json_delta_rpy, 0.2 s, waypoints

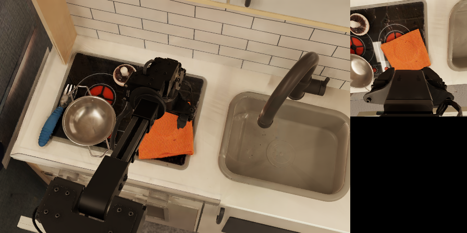R 299 -10 100, -1 1 -100, -9 -100 -1, 50. Camera 2 -102 872, 36 9 -93, 24 -97 0

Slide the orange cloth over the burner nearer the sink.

{"arm": {"position": {"x": 12.9, "y": 8.0, "z": -35.2}, "rotation": {"roll": -0.2, "pitch": -0.6, "yaw": 4.6}}}
